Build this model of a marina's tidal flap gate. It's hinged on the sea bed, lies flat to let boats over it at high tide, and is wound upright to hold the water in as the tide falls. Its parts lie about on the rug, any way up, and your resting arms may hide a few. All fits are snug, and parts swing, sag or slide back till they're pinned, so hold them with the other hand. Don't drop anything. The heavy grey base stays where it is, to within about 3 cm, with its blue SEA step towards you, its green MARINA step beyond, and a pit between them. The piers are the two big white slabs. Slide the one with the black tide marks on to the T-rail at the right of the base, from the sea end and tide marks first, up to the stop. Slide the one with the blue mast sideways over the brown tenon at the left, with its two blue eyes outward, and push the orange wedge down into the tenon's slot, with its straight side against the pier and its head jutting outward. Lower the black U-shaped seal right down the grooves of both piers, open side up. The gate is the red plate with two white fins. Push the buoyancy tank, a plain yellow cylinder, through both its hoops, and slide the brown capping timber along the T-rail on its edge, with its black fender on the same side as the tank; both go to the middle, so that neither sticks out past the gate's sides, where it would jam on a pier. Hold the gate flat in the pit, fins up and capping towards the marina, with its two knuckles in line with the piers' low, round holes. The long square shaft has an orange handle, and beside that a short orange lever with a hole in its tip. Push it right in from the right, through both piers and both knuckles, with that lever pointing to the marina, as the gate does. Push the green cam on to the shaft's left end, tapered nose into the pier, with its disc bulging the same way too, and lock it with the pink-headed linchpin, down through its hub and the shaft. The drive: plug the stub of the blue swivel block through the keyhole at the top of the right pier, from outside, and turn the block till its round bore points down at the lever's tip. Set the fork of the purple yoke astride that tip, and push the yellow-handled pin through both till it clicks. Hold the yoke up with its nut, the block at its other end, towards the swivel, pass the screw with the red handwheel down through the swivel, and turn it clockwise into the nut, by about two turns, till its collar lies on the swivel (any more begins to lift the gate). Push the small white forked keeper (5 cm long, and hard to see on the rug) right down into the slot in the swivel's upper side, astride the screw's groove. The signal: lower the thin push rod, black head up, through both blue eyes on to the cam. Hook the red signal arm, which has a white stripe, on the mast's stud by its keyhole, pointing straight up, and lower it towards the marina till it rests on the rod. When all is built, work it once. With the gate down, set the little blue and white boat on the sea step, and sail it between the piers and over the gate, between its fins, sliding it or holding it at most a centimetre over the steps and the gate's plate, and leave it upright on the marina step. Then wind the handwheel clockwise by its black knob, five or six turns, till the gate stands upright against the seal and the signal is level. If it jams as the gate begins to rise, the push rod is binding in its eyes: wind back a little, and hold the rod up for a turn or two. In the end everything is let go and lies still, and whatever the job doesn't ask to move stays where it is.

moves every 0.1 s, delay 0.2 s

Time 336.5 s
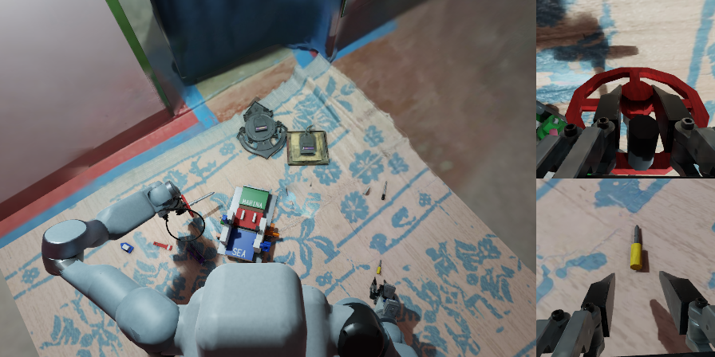C570 R616876277520570568596499472039e598744181 L414854352507598518444489582024e368721282

L544465519510492490490e495494495
L540474510507494492490
L539482504504495493490
L534489499502496494490
L535493496501497495490
